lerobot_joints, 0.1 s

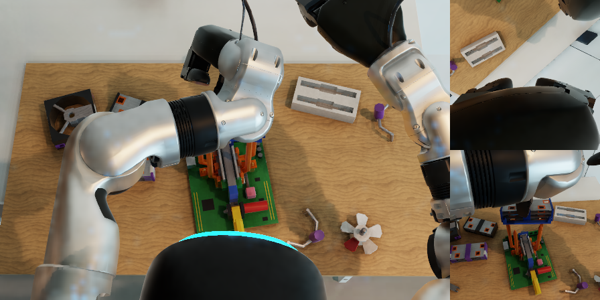R joints -54 -43 29 15 -44 -14 10, 424 -87 252, 39 25 -89, 46 79 42, 27, tips -30 66 135, -29 100 127, -56 40 57. L joints -93 17 -86 21 28 64 -77, 324 36 201, -42 23 -88, 90 2 -43, 43, tips 4 58 133, 6 109 136, 43 42 57. Camera 0 0 859, 38 4 -92, 9 -100 -1
{"right_j1.pos": -54.0, "right_j2.pos": -43.0, "right_j3.pos": 28.6, "right_j4.pos": 15.4, "right_j5.pos": -44.2, "right_j6.pos": -13.6, "right_j7.pos": 10.3, "right_grip.pos": 29, "right_thumb_x.pos": -30.4, "right_thumb_y.pos": 66.4, "right_thumb_z.pos": 135.1, "right_index_x.pos": -29.1, "right_index_y.pos": 99.8, "right_index_z.pos": 126.7, "right_middle_x.pos": -56.3, "right_middle_y.pos": 40.4, "right_middle_z.pos": 56.8, "left_j1.pos": -93.2, "left_j2.pos": 17.4, "left_j3.pos": -85.9, "left_j4.pos": 21.0, "left_j5.pos": 27.5, "left_j6.pos": 63.9, "left_j7.pos": -76.5, "left_grip.pos": 45, "left_thumb_x.pos": 4.4, "left_thumb_y.pos": 57.9, "left_thumb_z.pos": 132.8, "left_index_x.pos": 6.4, "left_index_y.pos": 109.1, "left_index_z.pos": 136.1, "left_middle_x.pos": 43.5, "left_middle_y.pos": 42.1, "left_middle_z.pos": 57.1}

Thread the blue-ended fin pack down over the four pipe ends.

{"right_j1.pos": -54.0, "right_j2.pos": -43.0, "right_j3.pos": 28.6, "right_j4.pos": 15.4, "right_j5.pos": -44.2, "right_j6.pos": -13.6, "right_j7.pos": 10.3, "right_grip.pos": 35, "right_thumb_x.pos": -30.4, "right_thumb_y.pos": 66.4, "right_thumb_z.pos": 135.1, "right_index_x.pos": -29.1, "right_index_y.pos": 99.6, "right_index_z.pos": 126.6, "right_middle_x.pos": -56.3, "right_middle_y.pos": 40.4, "right_middle_z.pos": 56.8, "left_j1.pos": -98.9, "left_j2.pos": 15.0, "left_j3.pos": -90.2, "left_j4.pos": 21.4, "left_j5.pos": 28.1, "left_j6.pos": 69.5, "left_j7.pos": -85.0, "left_grip.pos": 0, "left_thumb_x.pos": 4.3, "left_thumb_y.pos": 58.0, "left_thumb_z.pos": 132.8, "left_index_x.pos": 6.4, "left_index_y.pos": 109.1, "left_index_z.pos": 136.1, "left_middle_x.pos": 43.5, "left_middle_y.pos": 42.1, "left_middle_z.pos": 57.0}
